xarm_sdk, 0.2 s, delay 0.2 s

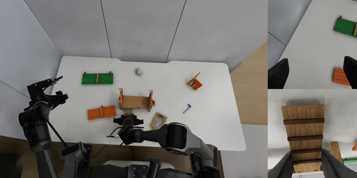R 216 67 41, 63 -1 -78, 2 100 0, 36. L 210 405 309, 56 27 -78, 42 -91 -1, 78. Camera -32 36 968, 42 1 -91, 4 -100 1
right.set_servo_cartesian([216.0, 66.5, 41.1, 179.9, 38.8, 178.9])
right.set_gripper_position(309)
left.set_servo_cartesian([210.5, 405.4, 308.5, -179.2, -38.8, 24.6])
left.set_gripper_position(660)

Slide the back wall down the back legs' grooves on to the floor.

right.set_servo_cartesian([216.2, 68.1, 41.5, 179.7, 38.4, 178.8])
right.set_gripper_position(409)
left.set_servo_cartesian([210.6, 405.4, 308.6, -179.2, -38.9, 24.7])
left.set_gripper_position(316)
